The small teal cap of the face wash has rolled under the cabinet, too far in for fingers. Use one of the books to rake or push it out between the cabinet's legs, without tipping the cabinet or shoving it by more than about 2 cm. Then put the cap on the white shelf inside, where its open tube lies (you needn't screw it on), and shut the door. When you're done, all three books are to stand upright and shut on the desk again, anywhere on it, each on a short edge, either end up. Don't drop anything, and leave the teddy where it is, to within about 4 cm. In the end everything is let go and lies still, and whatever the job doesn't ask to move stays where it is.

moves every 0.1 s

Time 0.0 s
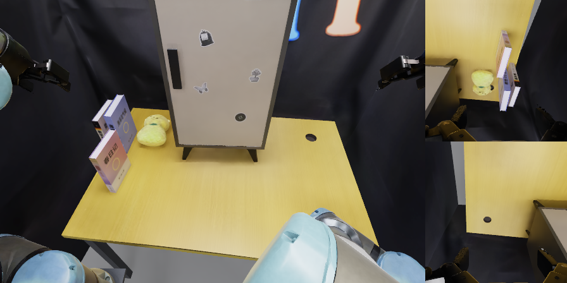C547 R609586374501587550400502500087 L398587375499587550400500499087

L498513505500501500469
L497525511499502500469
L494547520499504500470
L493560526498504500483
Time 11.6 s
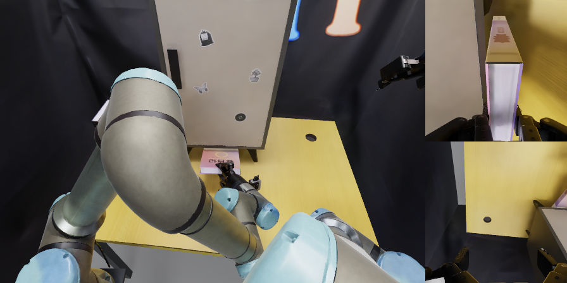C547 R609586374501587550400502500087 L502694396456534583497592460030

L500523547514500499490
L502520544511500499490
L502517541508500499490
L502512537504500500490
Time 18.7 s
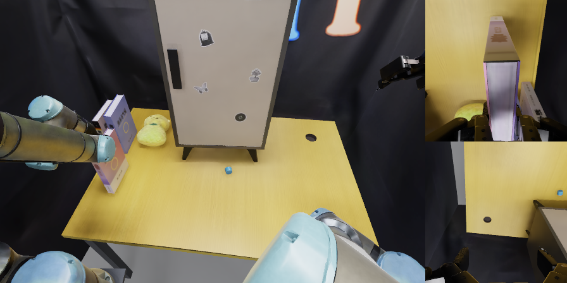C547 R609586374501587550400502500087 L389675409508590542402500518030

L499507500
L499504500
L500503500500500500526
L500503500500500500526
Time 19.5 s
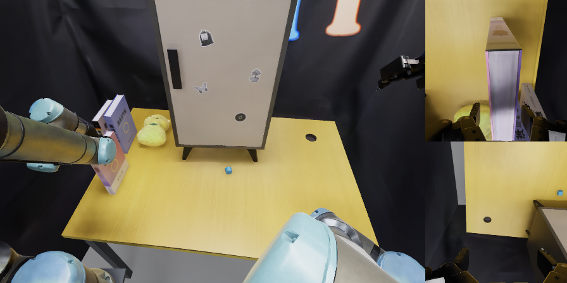C547 R609586374501587550400502500087 L389676409508590542402500518056

L500466496
L500453494
L523457490502499499507
L546472489503498499507
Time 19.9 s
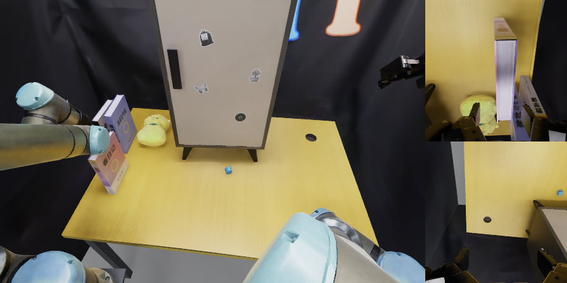C547 R609586374501587550400502500087 L393662406508590543402500518060

L567493487504497499507
L570501488505496500500
L572512489505496500500
L572515491504496500500
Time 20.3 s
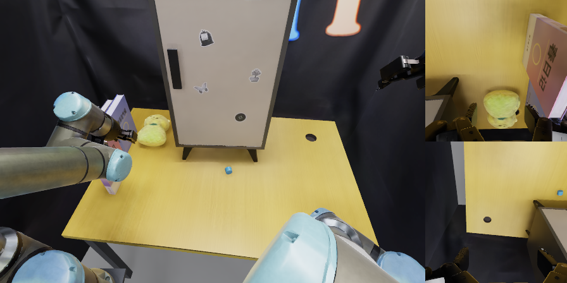C547 R609586374501587550400502500087 L419662402506587549401499513064

L571521493504496499500
L570525495504496499500
L568529497504496500500
L568530497503497500500
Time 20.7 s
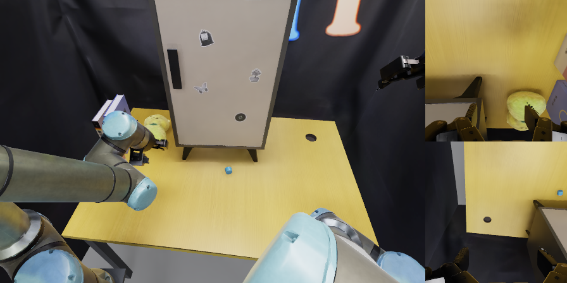C547 R609586374501587550400502500087 L445672401504585553400499508064

L567533498503497500500
L567534500504497499500
L566535501504496500500
L565535501504497500500
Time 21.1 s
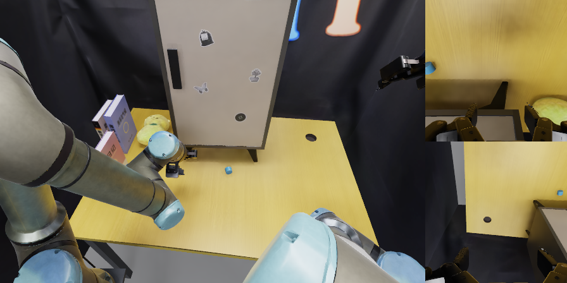C547 R609586374501587550400502500087 L469684401501582557400499504064

L565535501503497500500
L565536501503497499500
L566536500503496499500
L565536500504497500500
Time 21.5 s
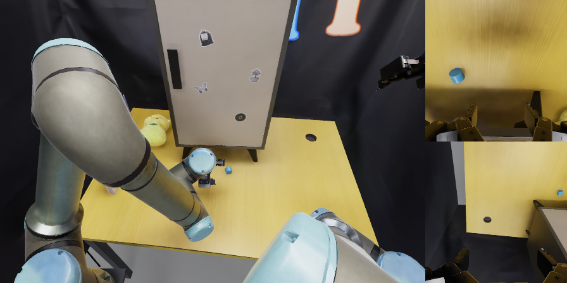C547 R609586374501587550400502500087 L494697402499579561400500499064

L563535500504497500500
L561534501504497500500
L546526500502497500500
L531518500
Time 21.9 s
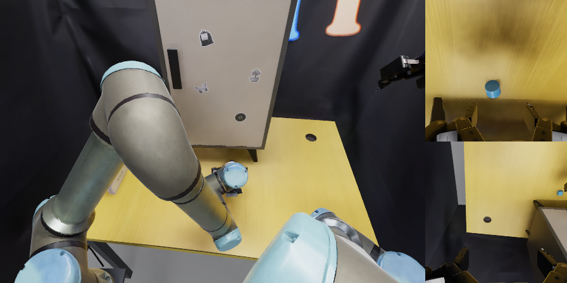C547 R609586374501587550400502500087 L514708402497577564400500496064

L513508500
L506503500
hold
hold
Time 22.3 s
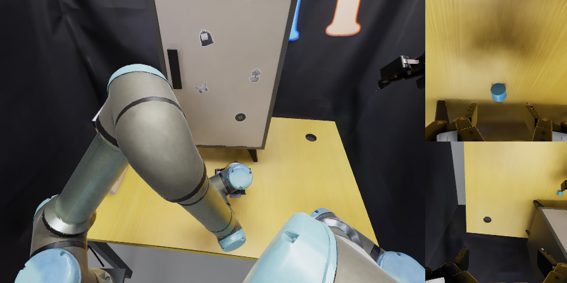C547 R609586374501587550400502500087 L516710402497577564400499496064

R487499503500500500470 L500506506501498499500
R474498507500500500470 L500511512501497499500
R450497513501500500472 L499521522501494500500
R438496516501501500487 L498526527500493500500
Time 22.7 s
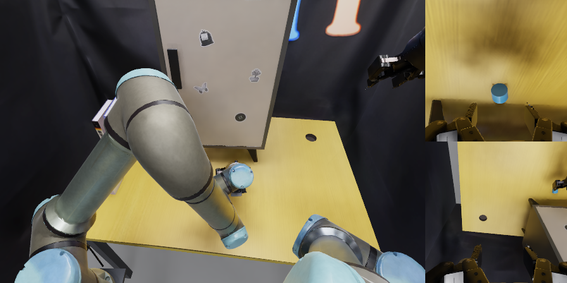C547 R597585377501586551400502500057 L516714407494576564400500491064

R428495518 L497530529500494500500
R430495518501501501500 L496530526
R429495519 L497524520
R429495518502501500500 L497520516
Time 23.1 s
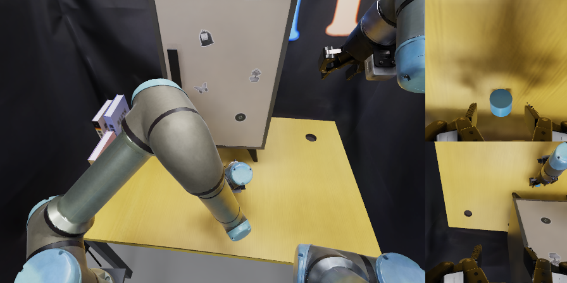C547 R571583383501586552400501501057 L515724416492576564401500487064

R429494519 L498512510
R429494518502501500500 L498509507
R429494519 L499503502500500500460
R429495518 L499502501500500500460
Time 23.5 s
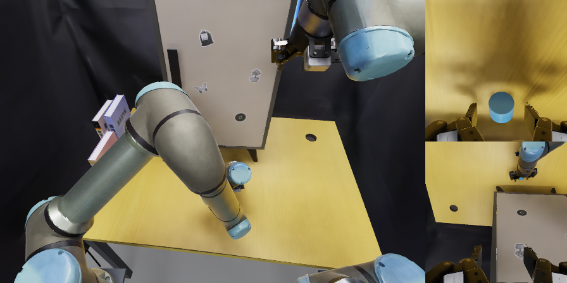C547 R544581390502585553400501502057 L515727419492576564401500487057

R429494518501501500500 L500501500500500500460
R429495518 L500501500500500500460
R428494518502501500500 L499501500500500500465
R429495519 L499501500500500500470
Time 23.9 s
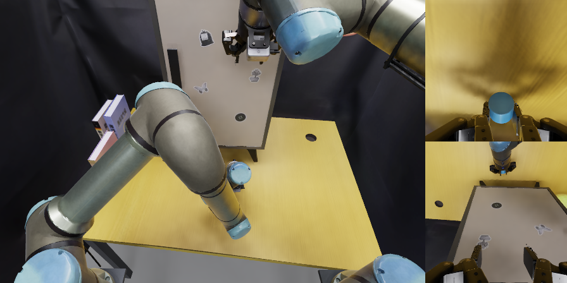C547 R518579396502584554400501503057 L515727419492576564401500487030

R428495518502501501500 L500490498499500500470
R430496518 L500479495499500500470
R429496518 L493459491500501500490
R429495519501500500500 L487448489500503500490
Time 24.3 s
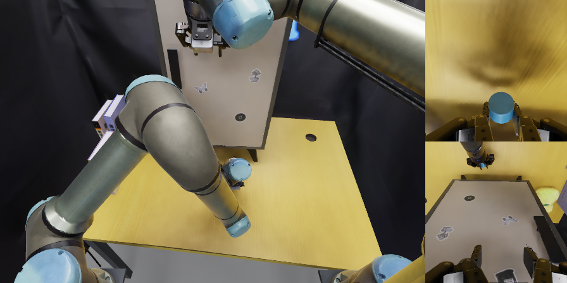C547 R492577403502583556400500504057 L513718416492577564401500488030

R431496518 L469444491500507500490
R433496517502501500500 L457449493500510500490
R450497512 L445453495501512500490
R465498508 L445452496500513500490
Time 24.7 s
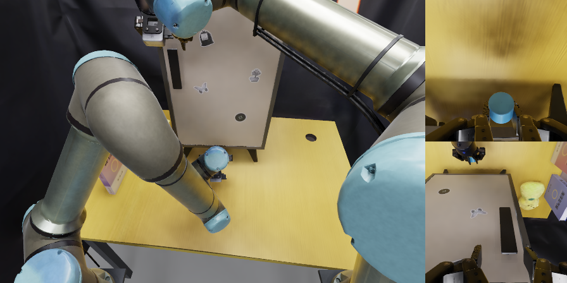C547 R470575408502582557400500504057 L497699413500577564400499501030

R485500504 L444453496500513499490
R493500502 L444453496500512499490
L444454495500512500490
L444453496500512500490
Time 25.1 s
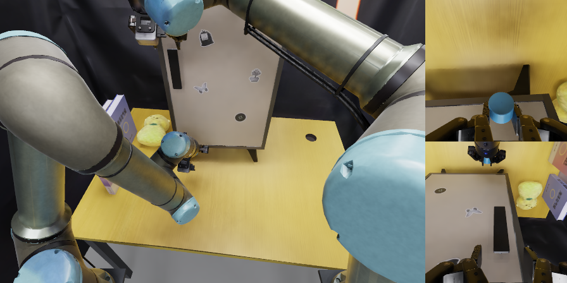C547 R467575408502582557400500504057 L476682411511577563401500517030

L444453496500513500490
L444453496500512500490
L444453495500512500490
L444454495500512499490
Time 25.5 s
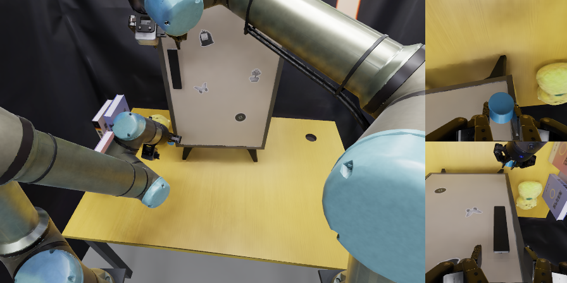C547 R467575408502582557400500504057 L456665410521577560405500532030

L445456495501512499490
L447457495501512500490
L461466497501509500490
L473476498500506500490
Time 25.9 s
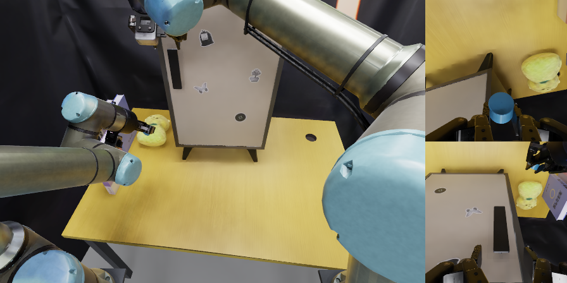C547 R467575408502582557400500504057 L438651408529577557411500545030

L489490499
L495495500
hold
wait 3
R500509506
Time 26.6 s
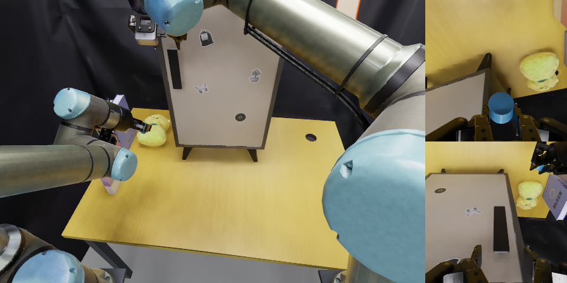C547 R467575409502582557400500504057 L436649408530577557411500546030

R500518512
R500532522
R500540527
R501542528
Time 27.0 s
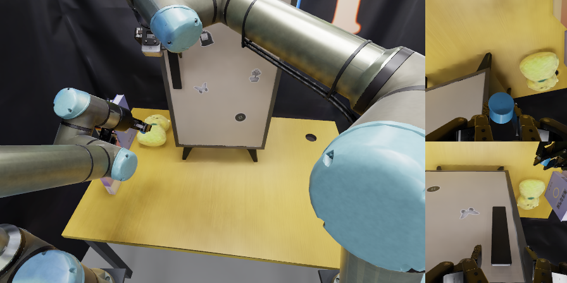C547 R467586416502582557400500505057 L436649408530577557411500546030

R502538525
R502527518
R501519513
R500510506
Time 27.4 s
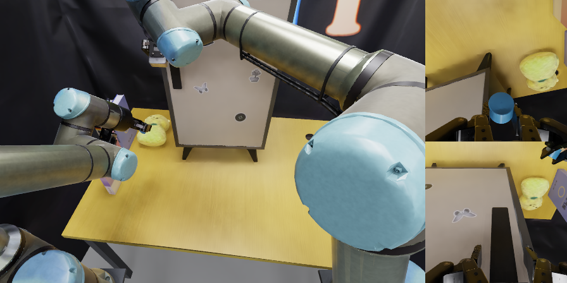C547 R467596423502582557400500505057 L436649408530577557411500546030

R500506503
R501502501500500500460
R501502501500500500460
R501502500500500500460
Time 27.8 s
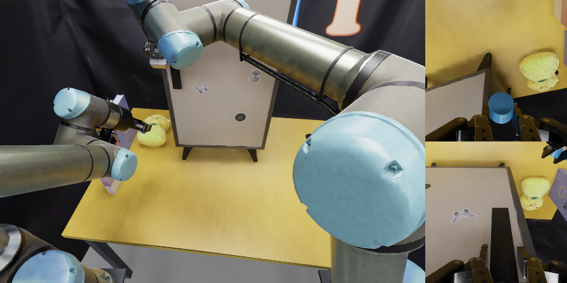C547 R467597423503582558400500505036 L436649408530577557411500546030

R500501500500500500460
R499500500500500500468
R500500500499500500468
R500500500499500500468
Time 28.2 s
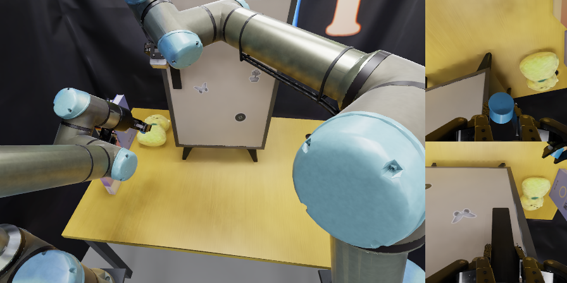C547 R467597423503582557400500505032 L436649408530577557411500546030

hold
hold
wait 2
R500500495500499500490
R500500490500497500490
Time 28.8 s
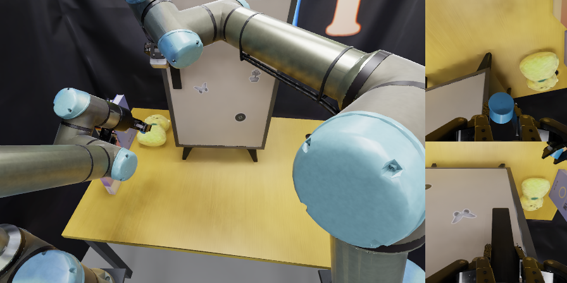C547 R467597423502582557400500504032 L436649408530577557411500546030

R502500476500492500490
R503500466500488500490
R507500454500483500490
R509500450500482500490
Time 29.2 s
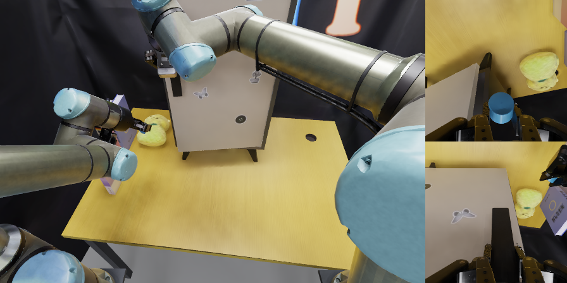C547 R469597410493582557401500488032 L436649408530577557411500546030

R514500447500481500490
R516500449500481499490
R520500450500481499490
R522500451500481499490
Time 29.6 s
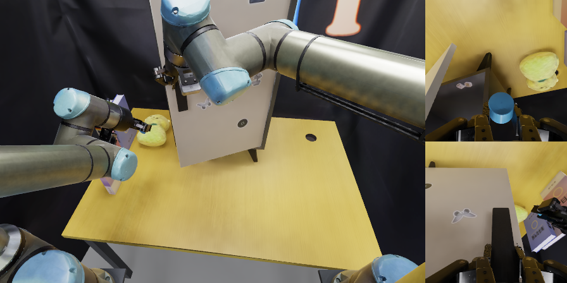C547 R475596391480582554407500464032 L436649408530577557411500546030

R526500453500481500490
R528500454499481500490
R531500457499481500490
R534500458500482500490
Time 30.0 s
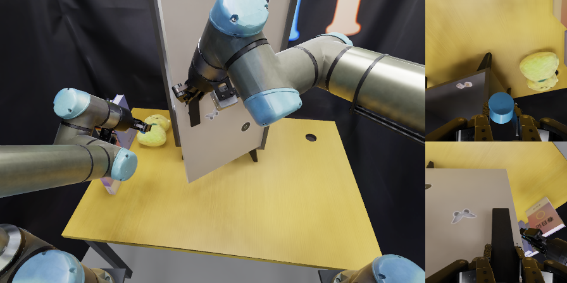C547 R485596375467582547418500442032 L436649408530577557411500546030

R536500461500482500490
R537500464500482500490
R537500468500482500490
R538500471500483500490
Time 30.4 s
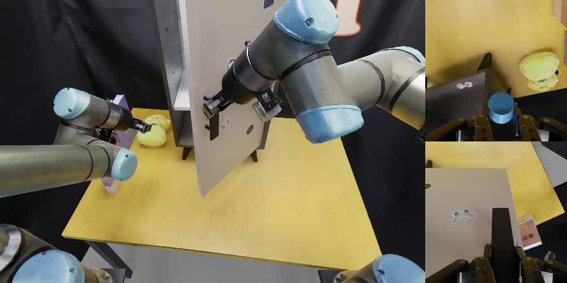C547 R499596362457582538434500425032 L436649408530577557411500546030

R537500475500485500490
R537500477500485500490
R536500480500486500490
R536501482500486499490
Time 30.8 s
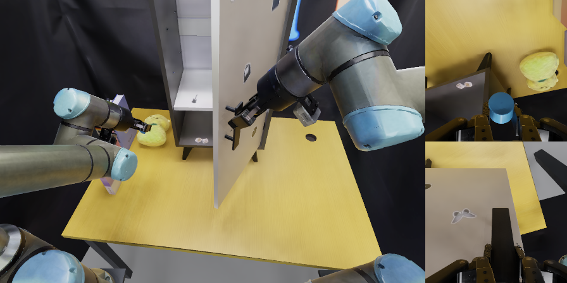C547 R512596354450582529449499414032 L436649408530577557411500546030

R534501486500487499490
R533501487501488500490
R529501490500490500490
R526501492500491500490
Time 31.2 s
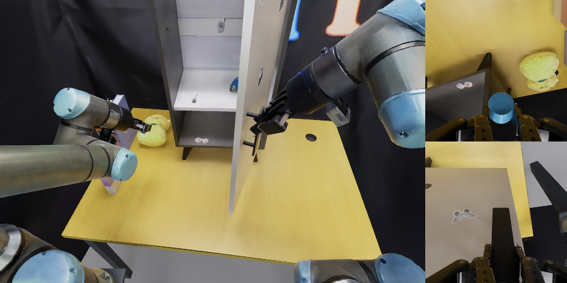C547 R524596350446582521463500407032 L436649408530577557411500546030

R519501494500493499490
R513501496500496500490
R506501499
R503501499
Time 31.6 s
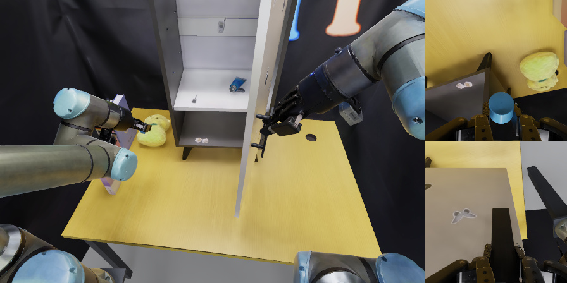C547 R528596349445582518468500405032 L436649408530577557411500546030

hold
hold
L513495500
L526490500500498500490
L548481499500496500490
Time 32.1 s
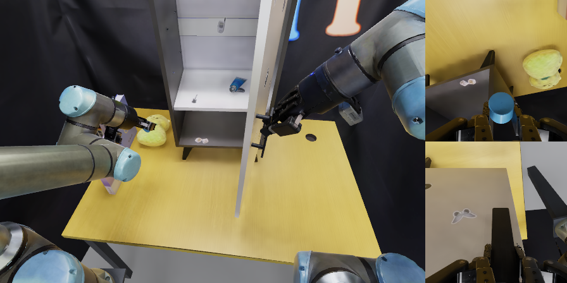C547 R528596349445582518468500405032 L442647408529577557411500545030

L561476499500495500490
L570472502500495500490
L570474505500495500490
L566478519500495500490
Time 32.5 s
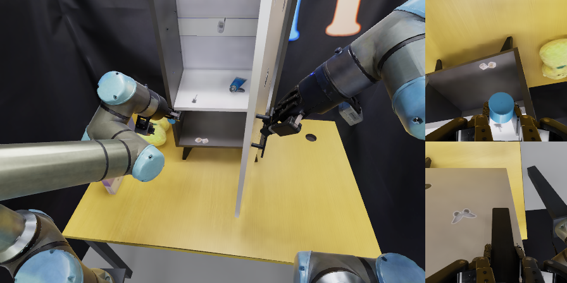C547 R528596349445582518468500405032 L467637410525577559408500539030

L563483531500496500490
L550492550
L541499559500498500490
L529505568
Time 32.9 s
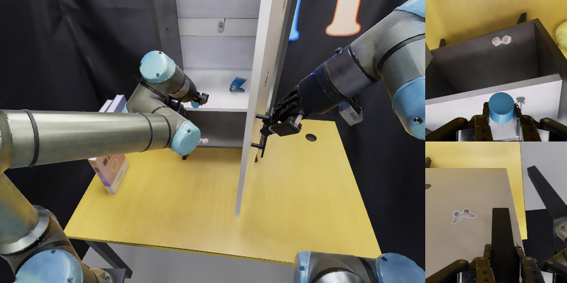C547 R528596349445582518468500405032 L485634428523576560407500535030

L525506569
L519511564
L517514558
L511519537
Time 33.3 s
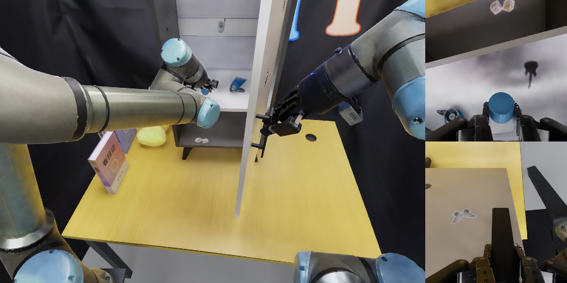C547 R528596349445582518468500405032 L492637451523576560406500535030

L506522521
L502520506
L501516504
L501508502500500500522
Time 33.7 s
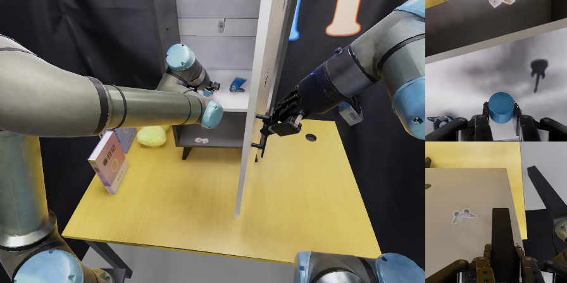C547 R528596349445582518468500405032 L493643455523576561406500535030

L500506501499500500522
L500502500499500500522
L500501500500500501517
L499495496500500501505
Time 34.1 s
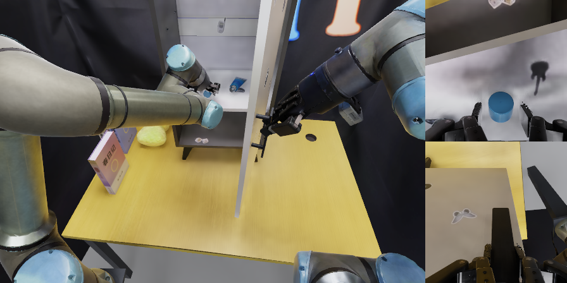C547 R528596349445582518468500405032 L493643455522577560406500535052

L498489491
L493477477
L490469467
L486470450
